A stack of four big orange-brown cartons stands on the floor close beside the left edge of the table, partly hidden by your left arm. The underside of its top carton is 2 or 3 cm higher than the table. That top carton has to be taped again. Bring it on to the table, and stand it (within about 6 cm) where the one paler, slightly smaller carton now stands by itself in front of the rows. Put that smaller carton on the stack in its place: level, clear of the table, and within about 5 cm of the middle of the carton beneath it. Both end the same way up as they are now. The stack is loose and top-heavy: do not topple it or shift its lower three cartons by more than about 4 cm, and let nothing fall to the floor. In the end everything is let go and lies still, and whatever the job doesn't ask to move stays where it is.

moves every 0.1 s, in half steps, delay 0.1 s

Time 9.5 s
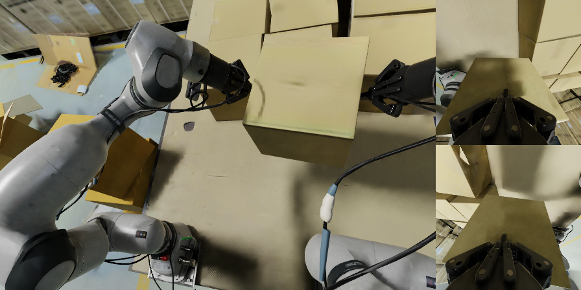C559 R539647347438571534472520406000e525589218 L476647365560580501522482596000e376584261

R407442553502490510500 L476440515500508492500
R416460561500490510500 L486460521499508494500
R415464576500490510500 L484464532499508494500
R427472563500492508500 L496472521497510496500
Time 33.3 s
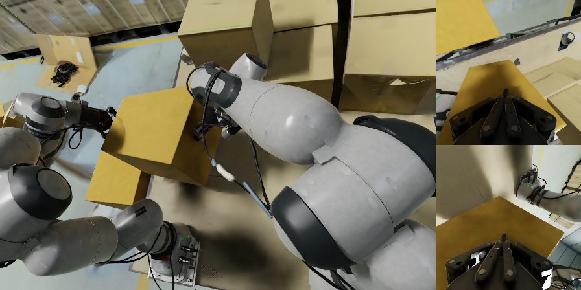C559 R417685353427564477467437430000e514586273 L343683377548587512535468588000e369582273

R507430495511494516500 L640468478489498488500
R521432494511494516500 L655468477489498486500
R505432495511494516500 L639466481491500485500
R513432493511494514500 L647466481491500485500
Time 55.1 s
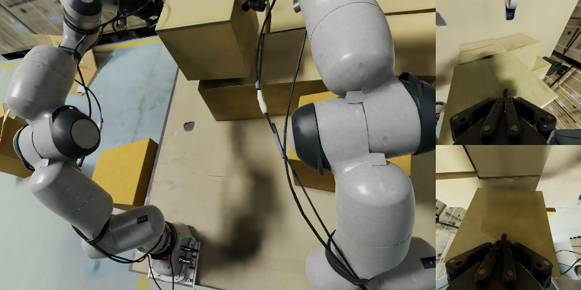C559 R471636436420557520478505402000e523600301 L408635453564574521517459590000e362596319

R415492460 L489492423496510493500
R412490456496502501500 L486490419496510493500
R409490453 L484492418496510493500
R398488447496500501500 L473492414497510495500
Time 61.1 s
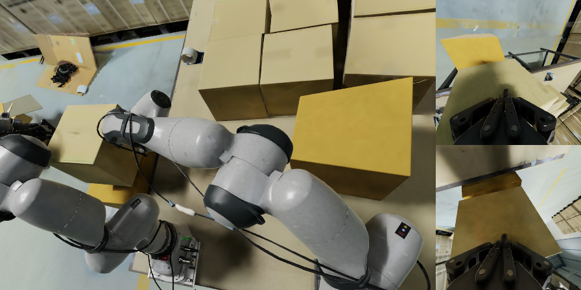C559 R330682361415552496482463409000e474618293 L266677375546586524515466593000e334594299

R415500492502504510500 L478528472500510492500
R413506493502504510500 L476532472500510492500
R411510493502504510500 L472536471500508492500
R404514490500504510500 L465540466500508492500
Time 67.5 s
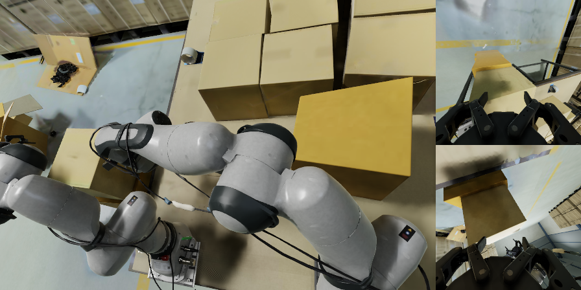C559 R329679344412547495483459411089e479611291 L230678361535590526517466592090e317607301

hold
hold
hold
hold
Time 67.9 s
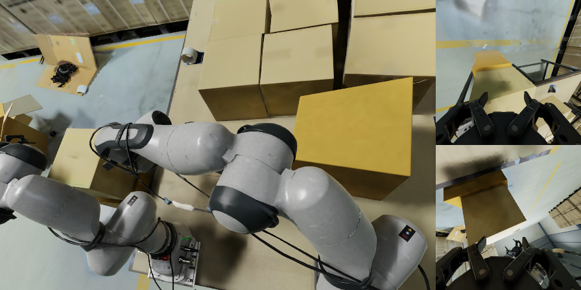C559 R329679344412547495483459411089e479611291 L230678361535590526517466592090e317607301

hold
hold
hold
hold
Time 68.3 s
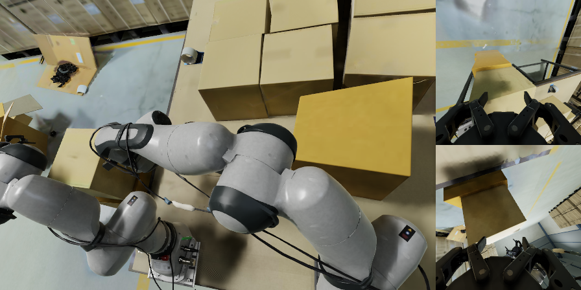C559 R329679344412547495483459411089e479611291 L230678361535590526517466592090e317607301

done
